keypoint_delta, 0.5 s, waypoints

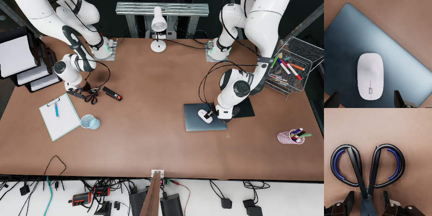R -550 920 431, 0 100 0, -93 0 37, 48. L 323 805 241, 0 100 0, -74 0 -67, 81. Camera 931, 0 95 32, 100 0 0

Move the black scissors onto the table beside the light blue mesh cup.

R500496500462499515538499486 L500500500497501497503500504
